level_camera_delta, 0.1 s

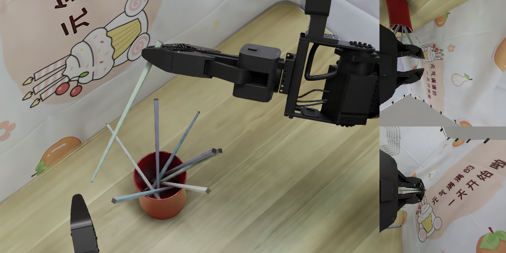R -49 575 410, -97 6 25, 22 69 69, 7. L -146 682 240, -23 -17 96, 11 -98 -15, 30. Camera 949, 0 89 47, 100 0 0

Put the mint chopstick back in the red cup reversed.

R499494488516495489493 L501498491494500511501
